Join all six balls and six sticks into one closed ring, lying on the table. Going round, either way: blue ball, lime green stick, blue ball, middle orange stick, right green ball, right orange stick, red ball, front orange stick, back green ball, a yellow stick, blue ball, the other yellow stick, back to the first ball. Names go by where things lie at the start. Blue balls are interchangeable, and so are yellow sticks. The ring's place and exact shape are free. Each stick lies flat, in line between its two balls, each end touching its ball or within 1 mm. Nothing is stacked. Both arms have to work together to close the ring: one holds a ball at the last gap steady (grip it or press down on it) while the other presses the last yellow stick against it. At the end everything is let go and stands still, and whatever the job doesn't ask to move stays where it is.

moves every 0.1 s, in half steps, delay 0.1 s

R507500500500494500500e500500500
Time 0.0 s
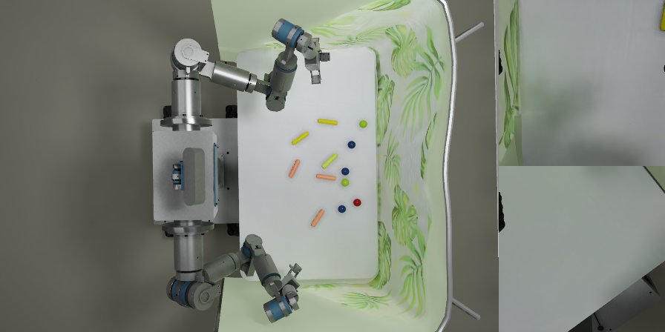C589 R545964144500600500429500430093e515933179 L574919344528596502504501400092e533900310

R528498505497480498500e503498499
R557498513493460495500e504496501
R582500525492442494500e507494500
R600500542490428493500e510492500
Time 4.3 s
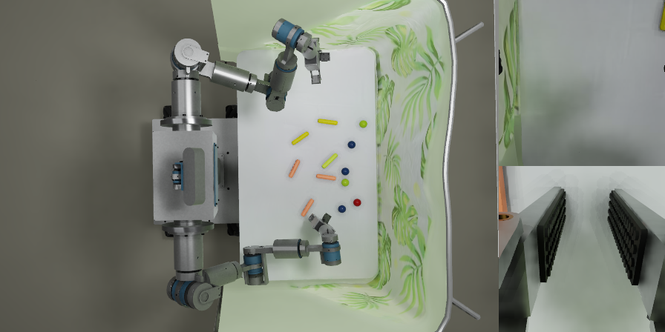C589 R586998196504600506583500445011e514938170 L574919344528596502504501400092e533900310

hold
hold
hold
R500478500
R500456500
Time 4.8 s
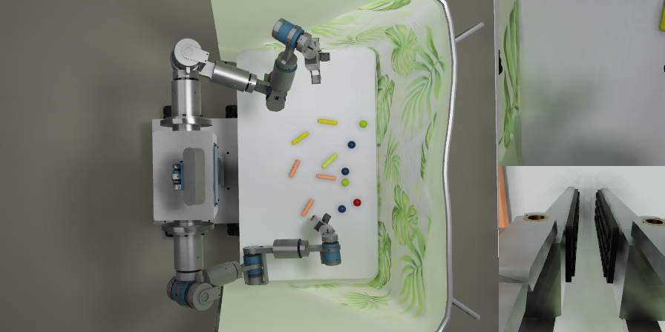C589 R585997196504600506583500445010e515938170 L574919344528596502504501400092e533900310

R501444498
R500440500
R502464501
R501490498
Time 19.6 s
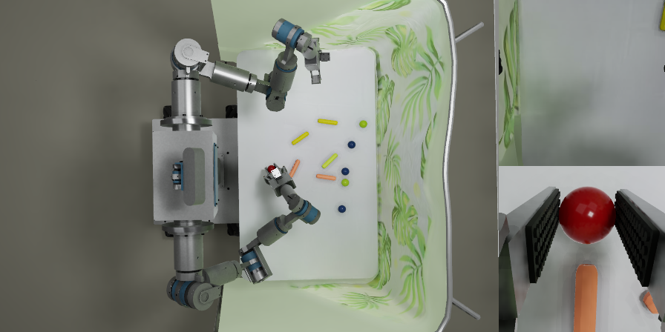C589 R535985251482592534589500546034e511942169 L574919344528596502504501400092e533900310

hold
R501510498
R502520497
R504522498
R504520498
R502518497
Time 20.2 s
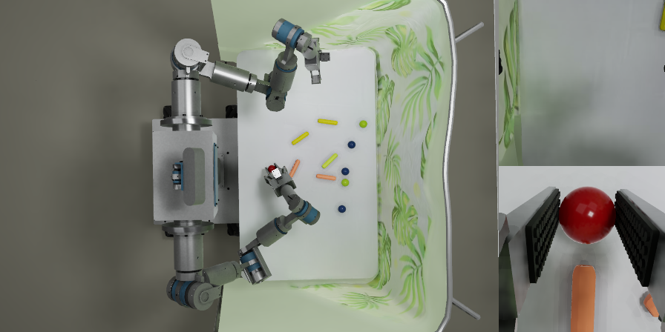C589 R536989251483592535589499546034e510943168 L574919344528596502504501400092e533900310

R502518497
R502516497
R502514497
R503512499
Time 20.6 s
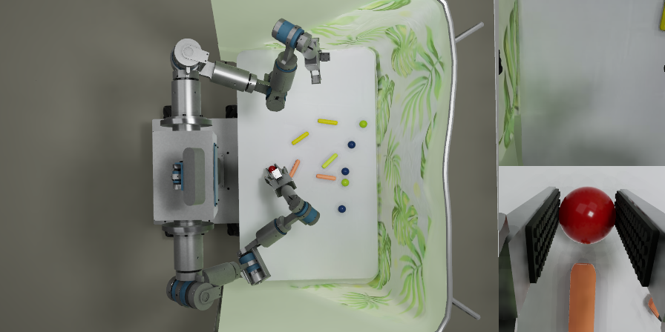C589 R536992251483592535589499546034e509944167 L574919344528596502504501400092e533900310

R503508499
R500508500
R500510500
R500510500
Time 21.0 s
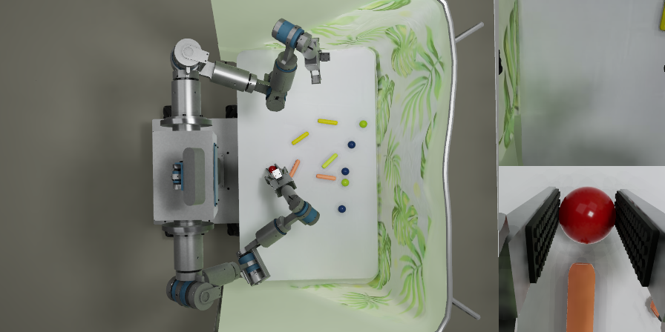C589 R537994251483592535589499546034e508944166 L574919344528596502504501400092e533900310

R500508500
R500506500
R501506498
R501506498
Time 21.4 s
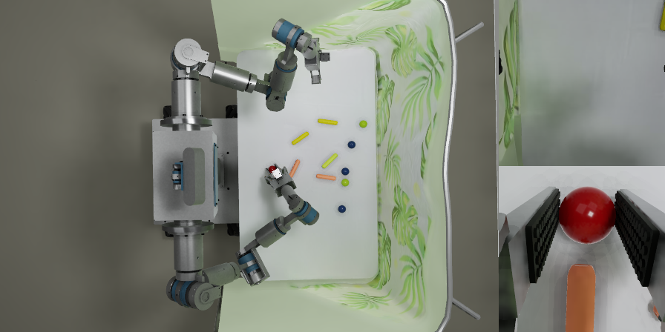C589 R537995251483592535589499546034e508945166 L574919344528596502504501400092e533900310

R500504500
R501502498
R501502496
R501502496
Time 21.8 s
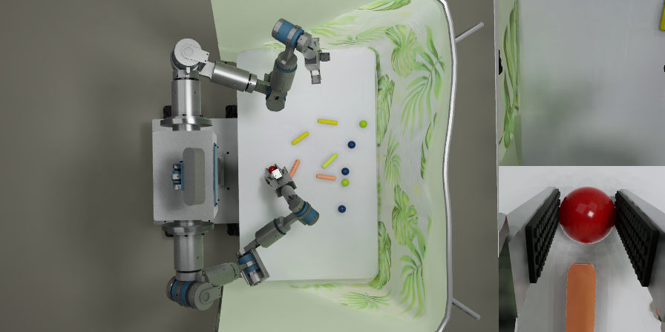C589 R537996250483592535589500546034e508945166 L574919344528596502504501400092e533900310

R502500497
R503500495e507498490
R503502495
R503500495
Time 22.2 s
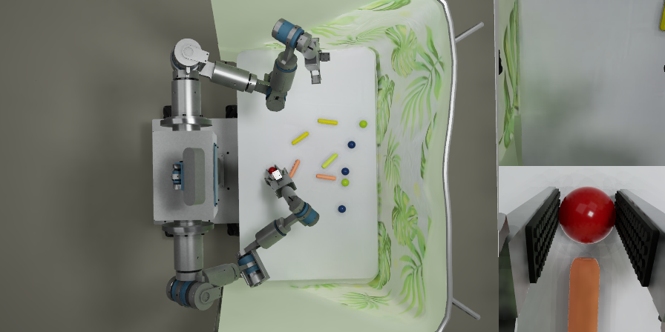C589 R537997249482592535589500546034e508945164 L574919344528596502504501400092e533900310

R502500497
R501500496
hold
hold
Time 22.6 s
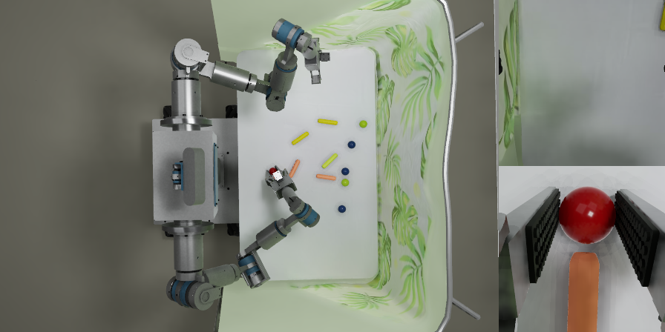C589 R537997249482592535589500546034e508945164 L574919344528596502504501400092e533900310

hold
hold
R501500498
R502500497
hold
R502500497
R501500496
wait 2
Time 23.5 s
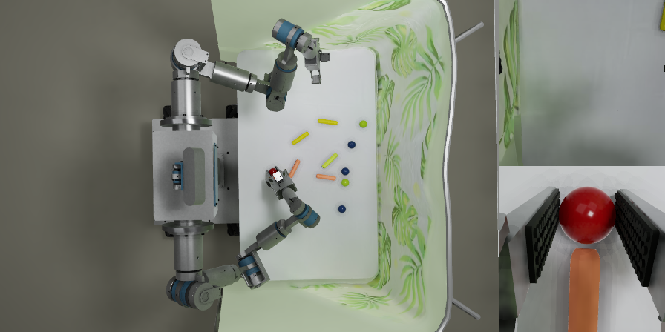C589 R538997248482592535589500546034e508945163 L574919344528596502504501400092e533900310

hold
hold
hold
R501500498
R502500497
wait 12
R501498498
hold
hold
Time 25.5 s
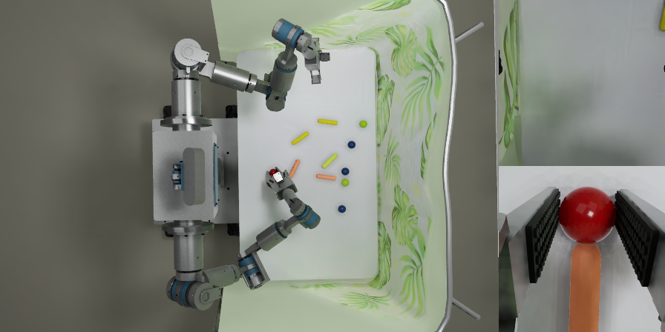C589 R538997247482592535589500546034e508945163 L574919344528596502504501400092e533900310

hold
hold
R500500500500498500521
R500500500500500500521
R500500500500500500516
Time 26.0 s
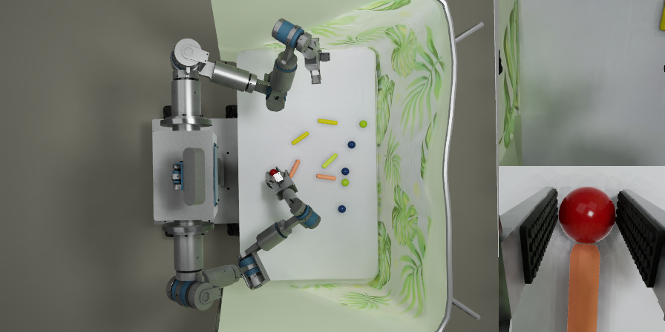C589 R538996247482592535589500546043e509945163 L574919344528596502504501400092e533900310

hold
hold
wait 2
R500478500
R500456500
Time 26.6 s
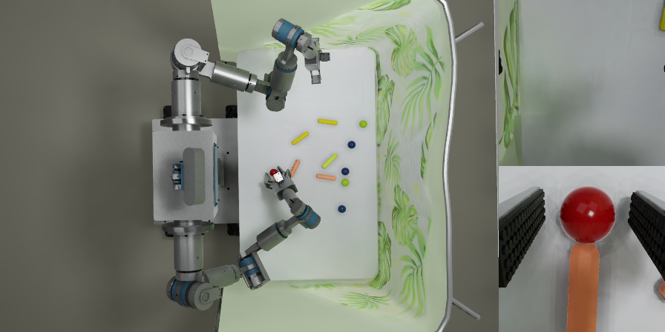C589 R538995246482592534589500546052e510944163 L574919344528596502504501400092e533900310

R502442501501500498523
R499440502501500498523
R500464500500500500516
R502490501
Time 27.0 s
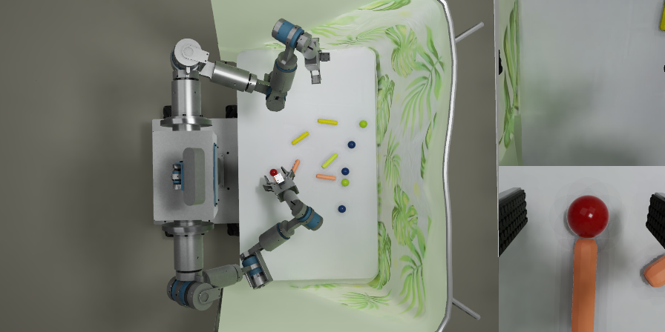C589 R539985246483592534589499546074e512942164 L574919344528596502504501400092e533900310

hold
hold
hold
R518500503500508500500e504496501
R571500506500526500500e517486504
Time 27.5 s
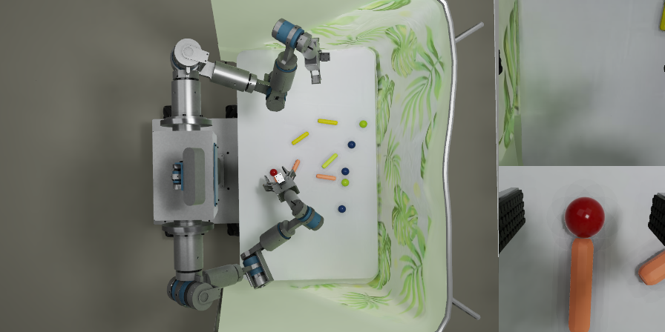C589 R539985247483592535590500544074e514940165 L574919344528596502504501400092e533900310

R639500507500548500500e533472506
R689500498501566498500e543460508
R715498481501574498500e549452507
R719498465501576498500e550446508
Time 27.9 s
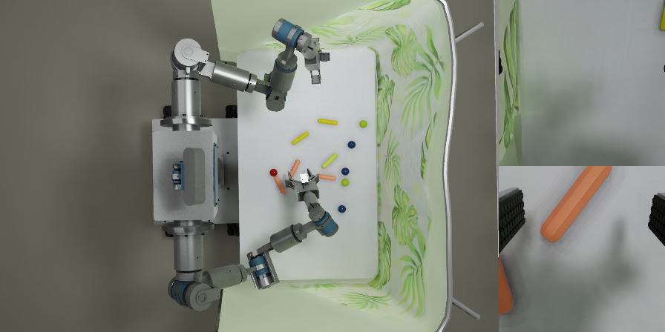C589 R576985246500592539600500500074e521934166 L574919344528596502504501400092e533900310

R704496452502572497500e546446508
R670496448503562499500e539452507
R625498453503546499500e530458506
R572498470501528498500e518476503
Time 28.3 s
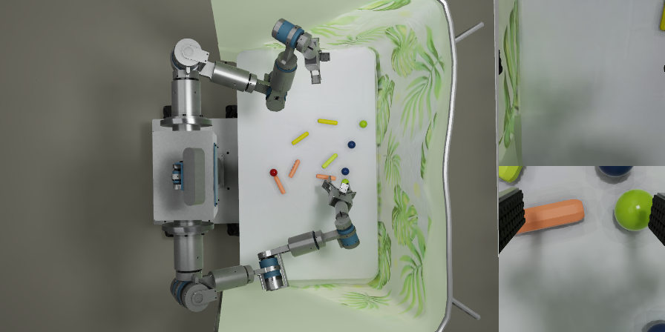C589 R612985235518591536590499456074e529925168 L574919344528596502504501400092e533900310

R527498489500510500500e507490500
R506500499
hold
hold
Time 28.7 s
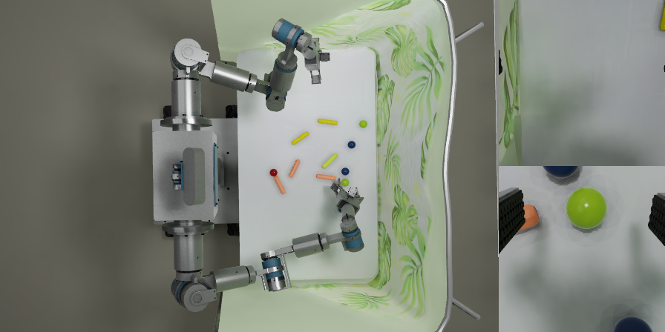C589 R615985234520591535588500452074e531922168 L574919344528596502504501400092e533900310

hold
R502510504500500500475
R503520509500500500475
R504526512500500500483
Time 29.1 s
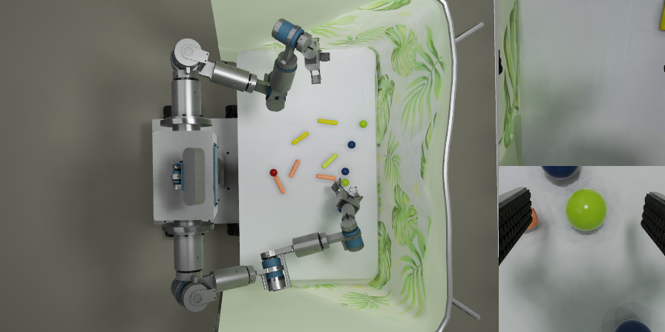C589 R616987235520591536587500452049e531922168 L574919344528596502504501400092e533900310

R503520507
R502520504
R501526503
R501528503
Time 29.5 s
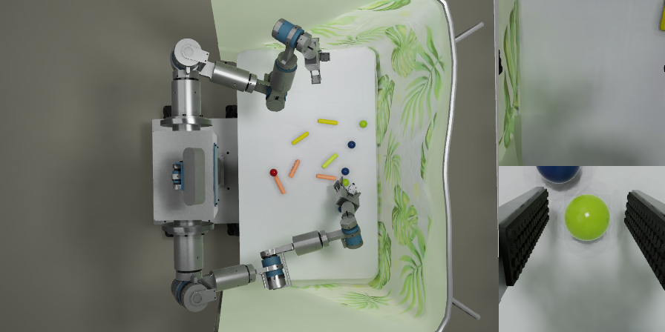C589 R617991236520591536587500452048e530922170 L574919344528596502504501400092e533900310

R501518503
R500516500e490508510
R500520500e489510512
R497518501
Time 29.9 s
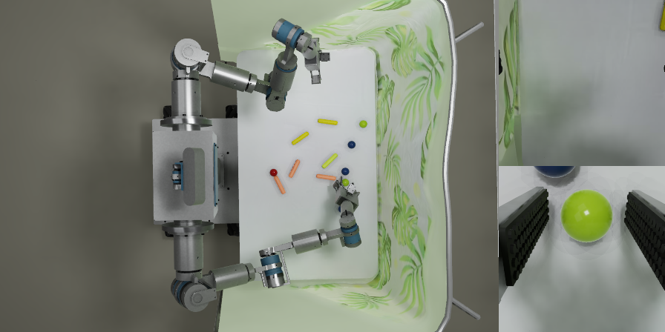C589 R617995236520591535588500452048e529923171 L574919344528596502504501400092e533900310

R499512502
R500506500500500500477
R500502500500500500477
R500500500500500500485
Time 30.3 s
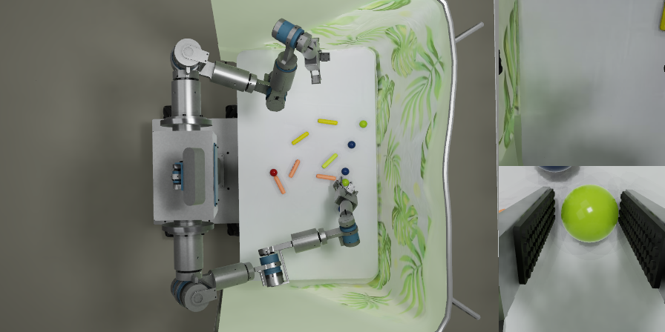C589 R617997236520591536588500452034e529923172 L574919344528596502504501400092e533900310

R500500500500500500492
R500500500500500500492
R500500500500500500492
R500478500
R500456500
R501444498
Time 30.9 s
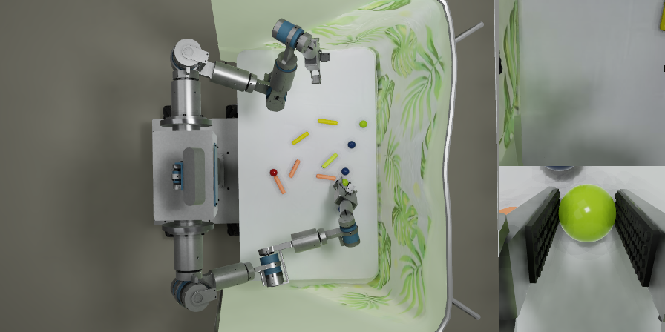C589 R616993237519591536588500452034e529923172 L574919344528596502504501400092e533900310

R501440498
R501464498509544516490
R500490500519586533490
R499502502521596536490
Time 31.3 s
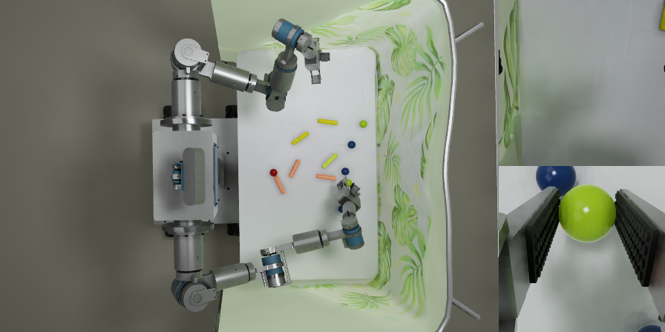C589 R617985236521591536566514426034e530921173 L574919344528596502504501400092e533900310

R499500502520596538490
R499500502520594538490
R500500500521596536490
R500500500521596536490
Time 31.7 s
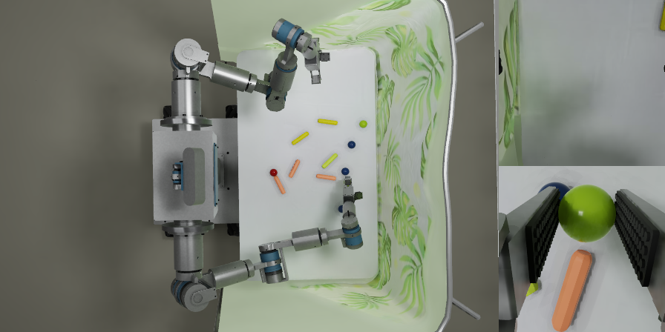C589 R617985236520591535492537408034e529921176 L574919344528596502504501400092e533900310

R499502502521596536490
R499500502512552521490
R499500502502508504490
hold
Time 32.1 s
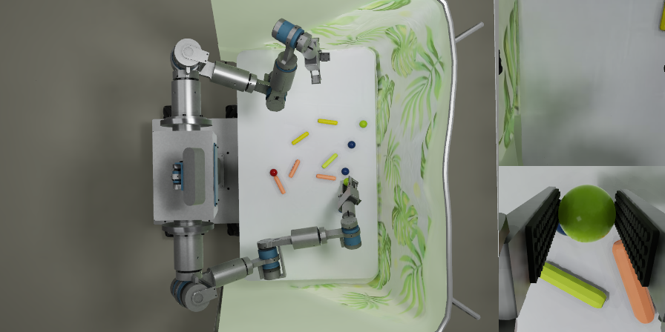C589 R617985237520591536450541424034e527921178 L574919344528596502504501400092e533900310

hold
R493502495497502501490e498504499
R477504484491504503490e493512500
R452508471481506504490e484522501
R427510464472508505490e476534500
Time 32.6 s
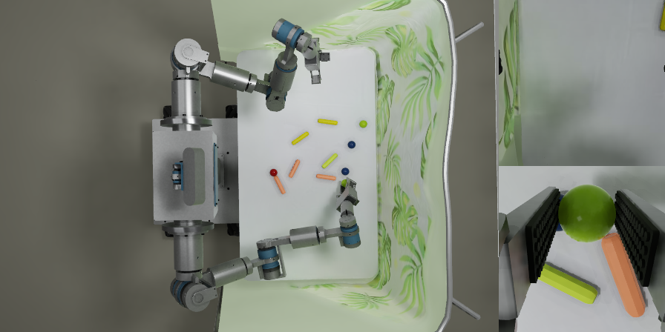C589 R612986233520594528447534422034e525924178 L574919344528596502504501400092e533900310

R405508461466510503490e470538498
R386504457463512501490e465544495
R370504459461512497490e460546494
R362500460463512494490e460544494
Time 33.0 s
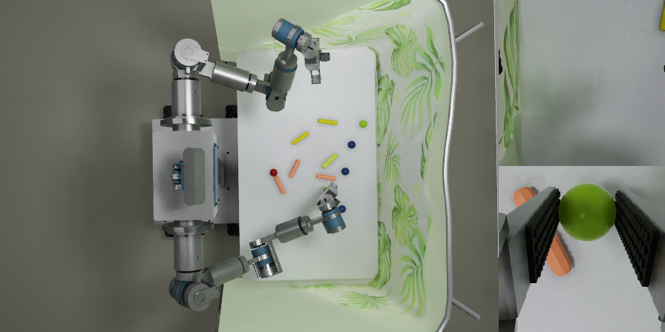C589 R592987226520598505440516422034e520931178 L574919344528596502504501400092e533900310

R360498463467512492490e461540493
R367498466471510489490e463536494
R385496469476506488490e467530494
R411496474484504491490e475522495
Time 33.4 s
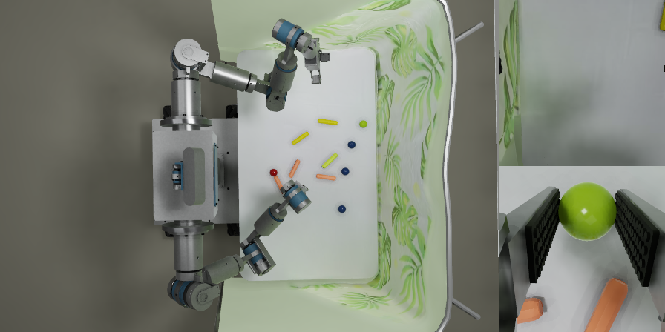C589 R561986217527594478433502426034e512939176 L574919344528596502504501400092e533900310

R447498485492502494490e486512495
R480500494e496504499
hold
hold
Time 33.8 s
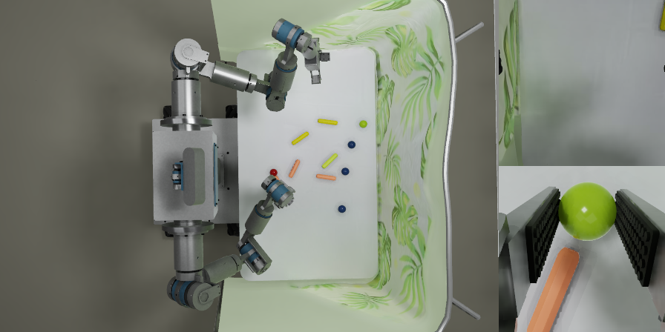C589 R554986216529593475433501426034e509942176 L574919344528596502504501400092e533900310

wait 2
R502510501
R503518499
R501520498
R501520498
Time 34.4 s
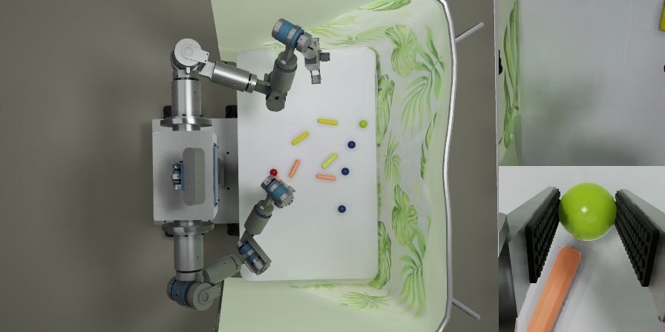C589 R554988216529593475433501426034e508943175 L574919344528596502504501400092e533900310

R501518498
R501516498
R501514498e508498491
R501512498e510496492
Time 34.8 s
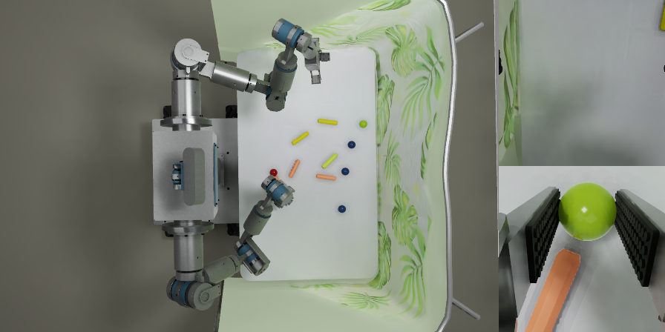C589 R554992216529593475433501426034e507944174 L574919344528596502504501400092e533900310

R503510499
R500510500
R500508500
R500508500
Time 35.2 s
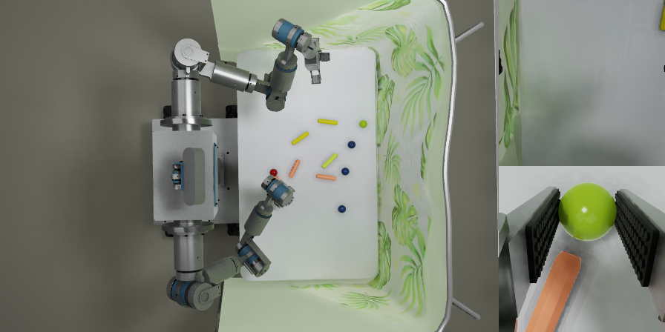C589 R555993216529592475433501426034e508944173 L574919344528596502504501400092e533900310

R500508500
R500506500
R501506498e509496494
R501506498e511496495
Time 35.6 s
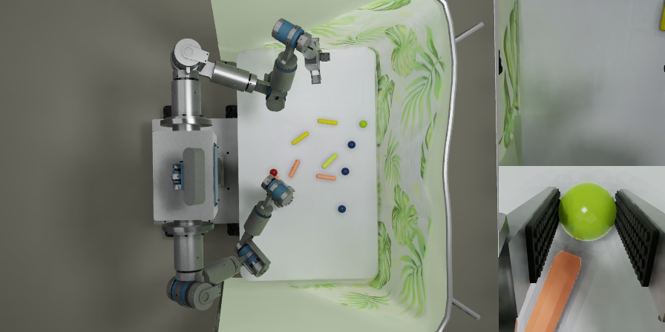C589 R554995216529593475433501426034e508944172 L574919344528596502504501400092e533900310

R501506498
R500506500
R500504500
R500504500
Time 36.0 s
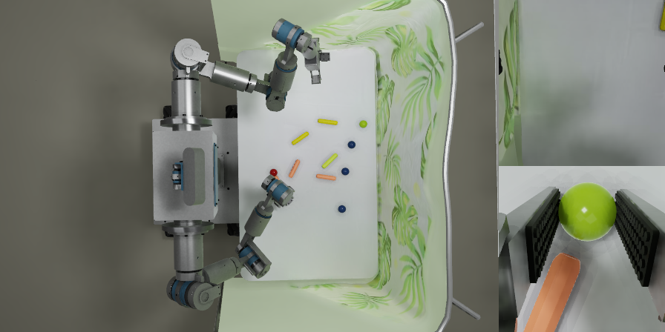C589 R555996216529592475433501426034e508944171 L574919344528596502504501400092e533900310

hold
R499502502
R498502503
R497502505e509494501
